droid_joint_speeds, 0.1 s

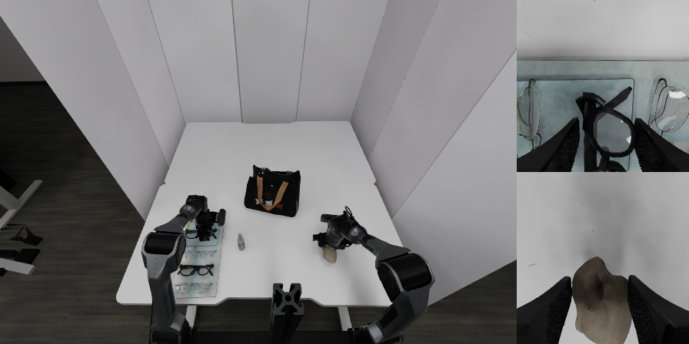R joints 13 97 -56 -8 46 29, 312 -235 79, 14 -3 -99, -14 -99 1, 51. L joints -6 112 -78 -1 58 84, 374 272 61, -2 -1 -100, -100 -1 2, 48. Camera -126 27 973, 69 2 -72, 1 -100 -2

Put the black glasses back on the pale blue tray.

[0.00, 0.00, 0.00, 0.00, 0.00, 0.00, 0.60, 0.01, 0.13, 0.00, 0.00, -0.06, -0.01, 0.58]
